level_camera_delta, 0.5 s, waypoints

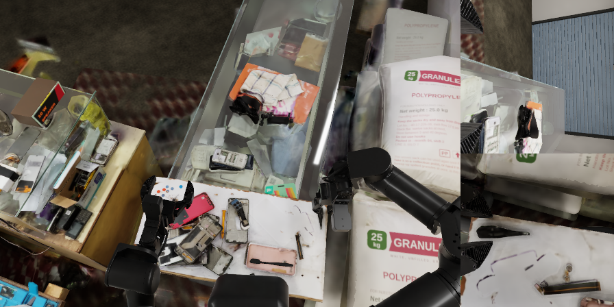R 297 1101 393, 0 100 0, -100 0 3, 31. L -200 995 465, 15 25 96, 99 2 -16, 105. Camera 1134, -1 87 48, 100 2 0

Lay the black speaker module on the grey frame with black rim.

R496517501499493500501
